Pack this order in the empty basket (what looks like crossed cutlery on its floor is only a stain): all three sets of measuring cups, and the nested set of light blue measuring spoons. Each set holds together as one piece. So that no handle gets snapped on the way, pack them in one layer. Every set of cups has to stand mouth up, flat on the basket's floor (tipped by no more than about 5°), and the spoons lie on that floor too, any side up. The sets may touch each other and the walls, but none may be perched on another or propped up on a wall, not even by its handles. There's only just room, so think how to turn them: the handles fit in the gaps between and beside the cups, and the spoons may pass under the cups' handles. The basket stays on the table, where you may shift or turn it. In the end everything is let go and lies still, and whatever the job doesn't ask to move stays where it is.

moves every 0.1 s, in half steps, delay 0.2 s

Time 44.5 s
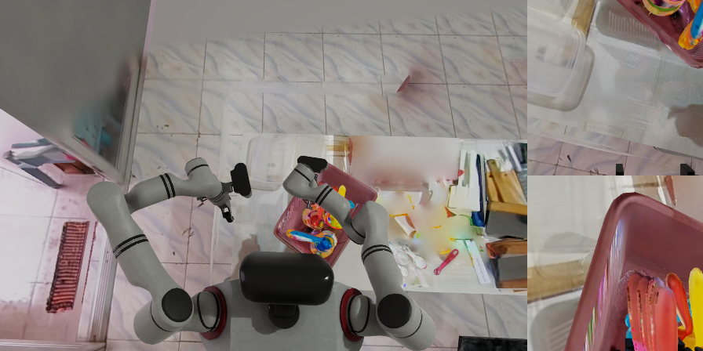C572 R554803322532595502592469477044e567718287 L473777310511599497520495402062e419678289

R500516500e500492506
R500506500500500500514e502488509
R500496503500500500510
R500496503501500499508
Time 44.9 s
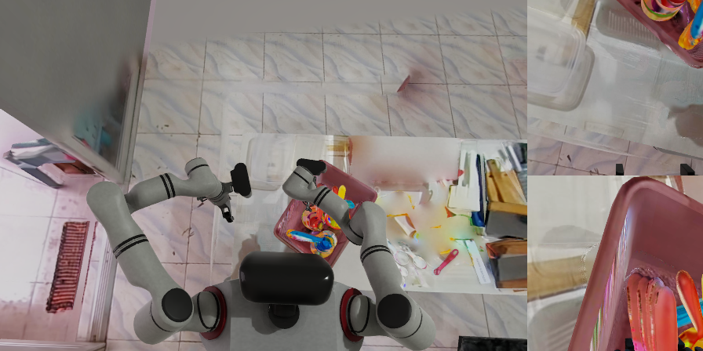C572 R554807322532595502592469477044e566718287 L473777310511599497520495402062e419678289

hold
hold
hold
R491474502
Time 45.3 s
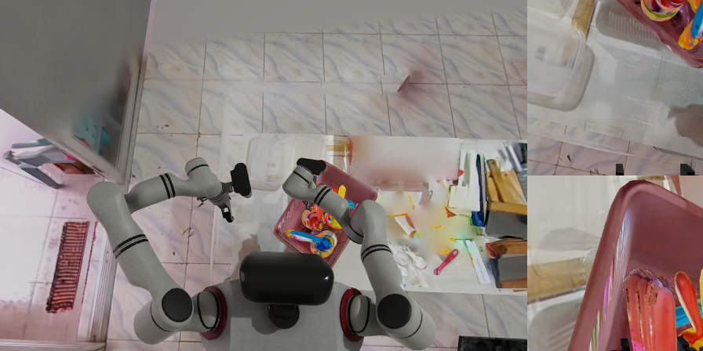C572 R554806322533595502592469476053e566717288 L473777310511599497520495402062e419678289

R481446504
R490414493500500503500
R507394478
R554422450498504504477
R585460427497506508477
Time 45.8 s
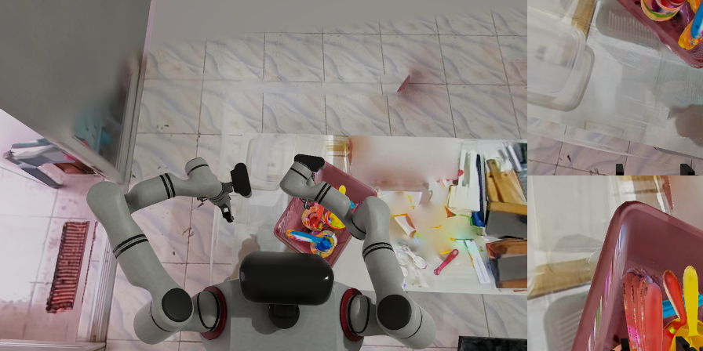C572 R551793321532595503593470477053e569715289 L473777310511599497520495402062e419678289

R610488412494508508485e636514462
R607498415495506507500e636500453
R610502415495506507500
R605502416497508508500
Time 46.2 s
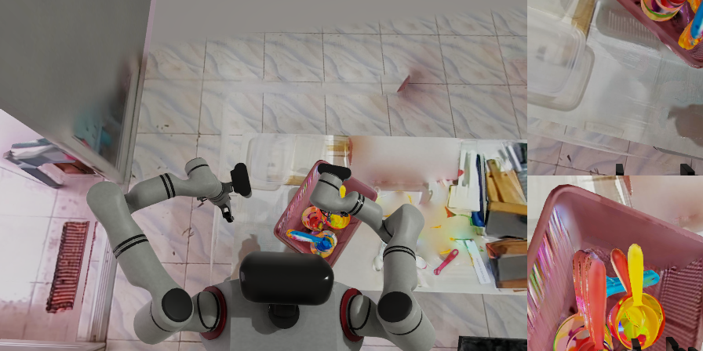C572 R566785307526597501594475475031e590716284 L473777310511599497520495402062e419678289

R607504415497508508500
R604504415495506510500e619460390
R604518415495508510500e607450374
R604528418495508507500
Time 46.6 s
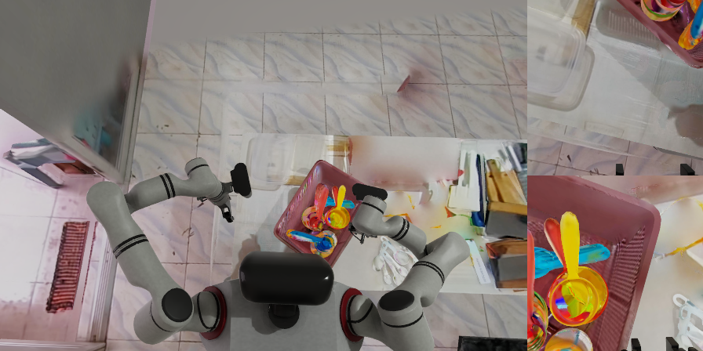C572 R586785290519598499594481473031e614715267 L473777310511599497520495402062e419678289

R570540441497508506500
R538546468498506504500
R513530488
R506510495
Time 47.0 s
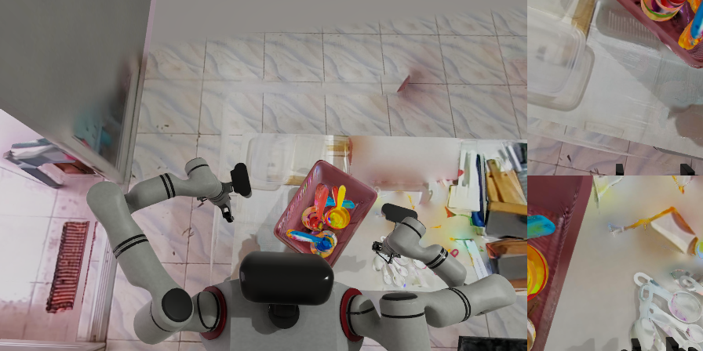C572 R602791277514599496594486470031e628708245 L473777310511599497520495402062e419678289

hold
hold
hold
R513508518501504501500
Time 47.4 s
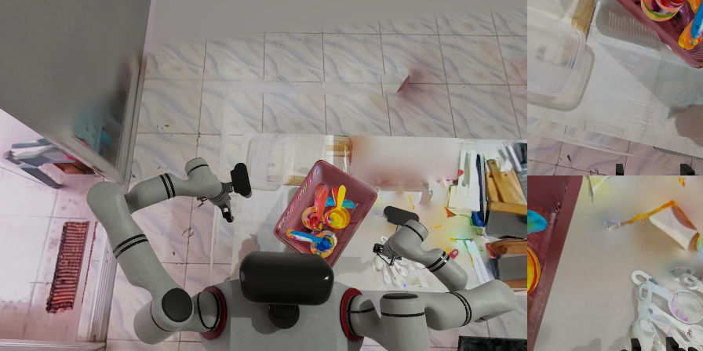C572 R604794276513599496594486469031e628709242 L473777310511599497520495402062e419678289

R525514536501506501500
R527530535501508504500
R517546528503506506500
R509554510501506504500
R503554500
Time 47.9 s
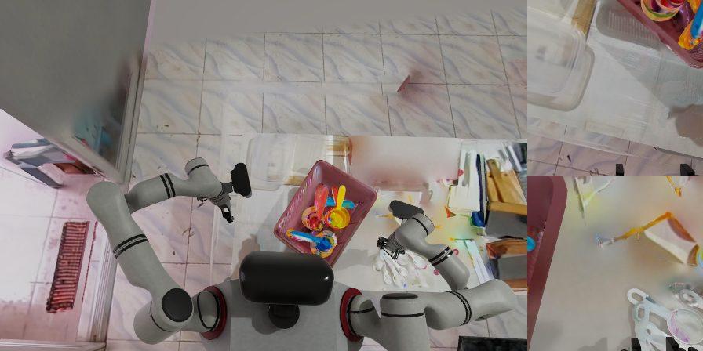C572 R608798282511599496593488466031e628709243 L473777310511599497520495402062e419678289

R501548499
R501542499
R500528497
R499518499
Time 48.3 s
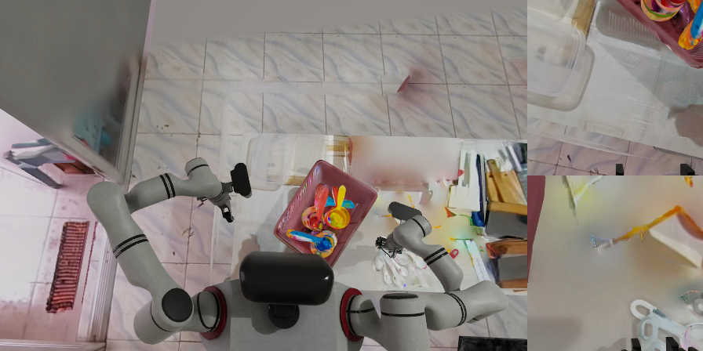C572 R610808283510599496593489464031e626713242 L473777310511599497520495402062e419678289

R500508500500500500469
R499500499500500500469
R499498499500500500480
R500498500500500500480
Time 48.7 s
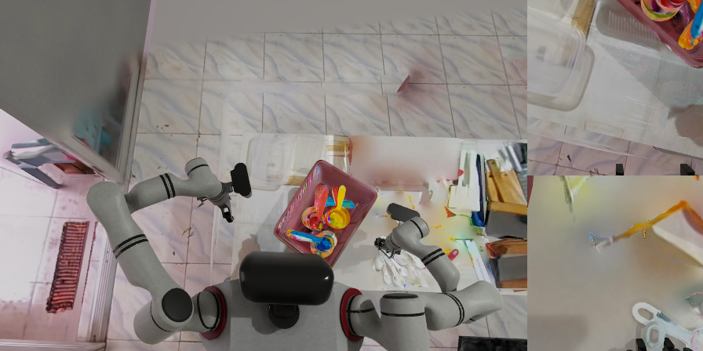C572 R610811283510599496593490464021e625715241 L473777310511599497520495402062e419678289

R501500499500500500480
hold
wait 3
R500494500
R500490500
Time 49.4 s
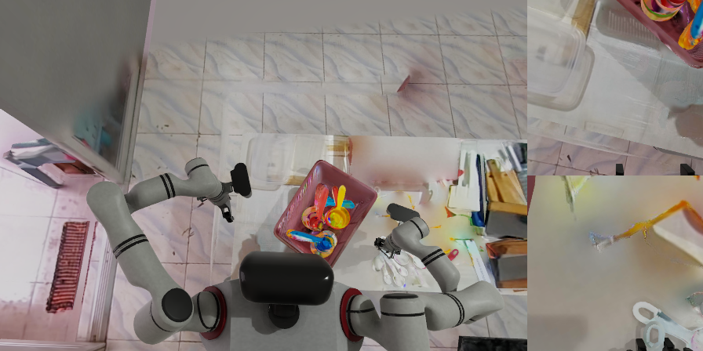C572 R610811283510599496593490464021e625715241 L473777310511599497520495402062e419678289

R500490500500488500490
R503494500499478499490
R501498501500470500490
R500498506500466500490
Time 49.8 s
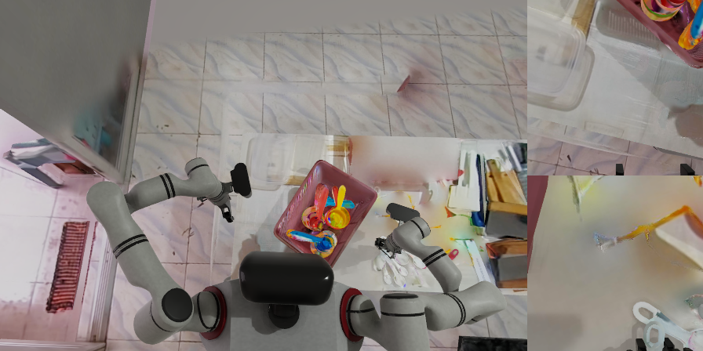C572 R610810283510599497595489469021e626714241 L473777310511599497520495402062e419678289

R501502504500470500490
R503504503500474500490
R501506504500486500490
R501506501
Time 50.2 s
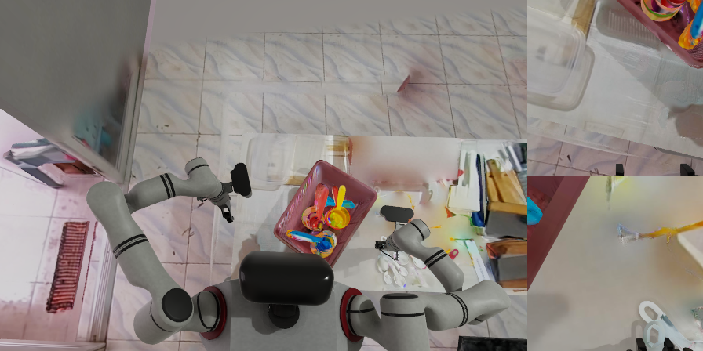C572 R610810283510599499599489492021e627712241 L473777310511599497520495402062e419678289

R500504503500498500514
R500500503500498500509
R499480501500498500506
R499460501
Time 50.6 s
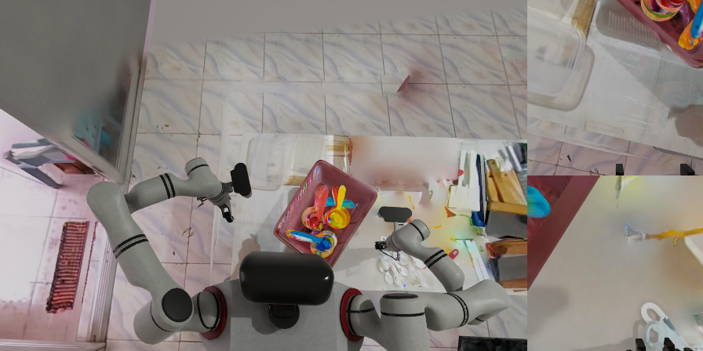C572 R611811283510599499599490496025e627711241 L473777310511599497520495402062e419678289

R501444501
R504438502
R500414503500500500533e515464502
R497394506500498503533e518452505
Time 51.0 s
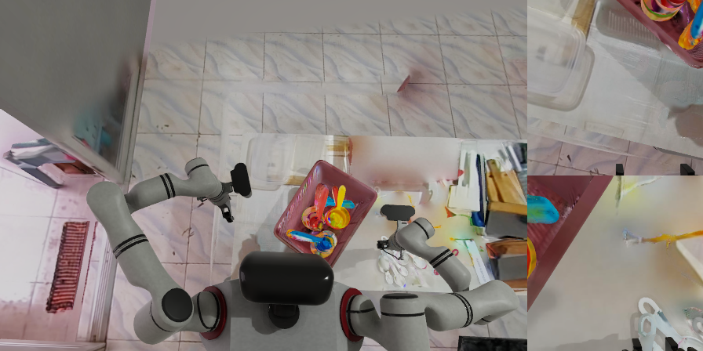C572 R610802283510599499599490497029e629707242 L473777310511599497520495402062e419678289

R475398517500494506523
R458408531498492507506
R429444552501490510500
R414476563501490510500
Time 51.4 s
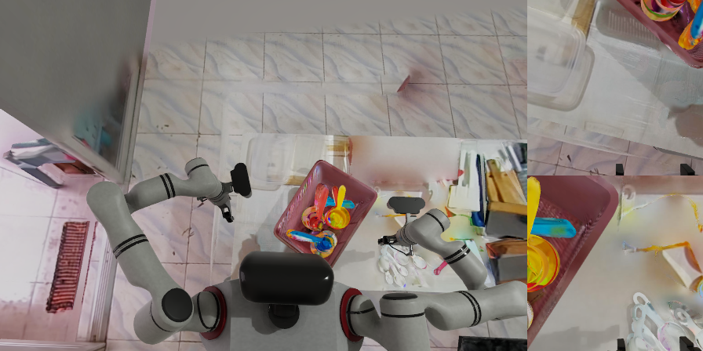C572 R607783286507600499600493499061e632699245 L473777310511599497520495402062e419678289

R424500551500492508500
R445506537500494506500
R475506517
R491502508
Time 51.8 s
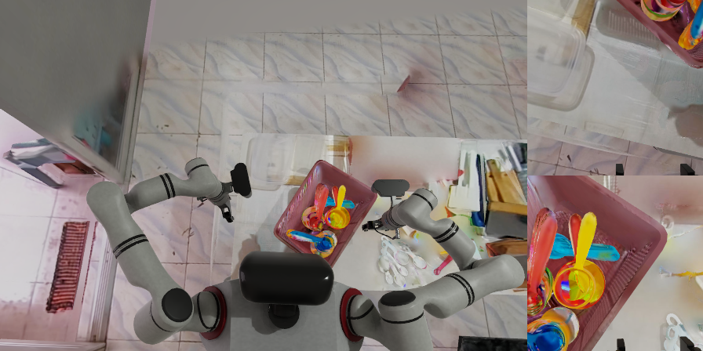C572 R593778296501600500600499504061e628699259 L473777310511599497520495402062e419678289

R499500501
hold
hold
hold
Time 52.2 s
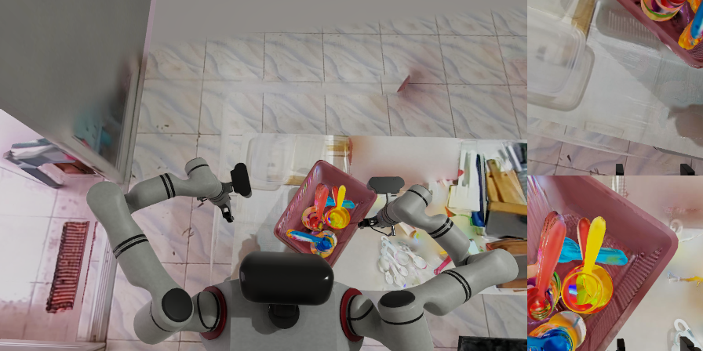C572 R590779298500600500600500505061e627700261 L473777310511599497520495402062e419678289

hold
hold
hold
hold
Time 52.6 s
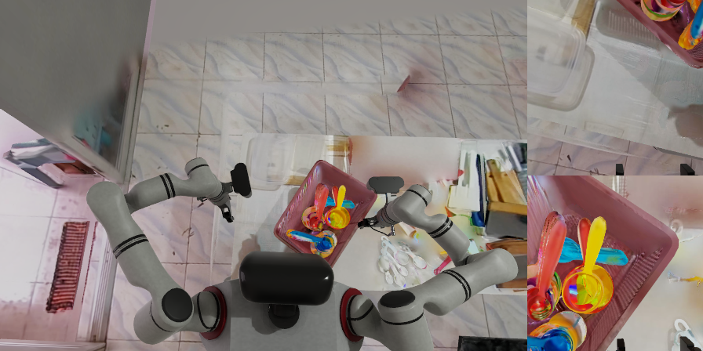C572 R590779298500600500600500505061e626700261 L473777310511599497520495402062e419678289

hold
hold
hold
hold
